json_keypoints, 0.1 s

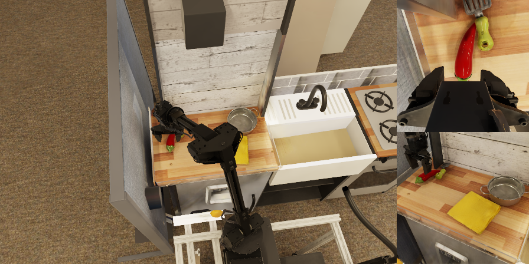R 326 175 55, 0 0 -100, -9 -100 0, 50. Camera -161 122 913, 50 -4 -86, -9 -100 -1
{"arm": {"points": [325.8, 175.2, 174.8, 329.3, 209.6, 54.8, 323.3, 140.3, 54.9]}}

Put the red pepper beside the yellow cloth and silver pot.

{"arm": {"points": [324.5, 174.7, 162.1, 329.1, 209.2, 42.0, 321.8, 139.5, 42.2]}}
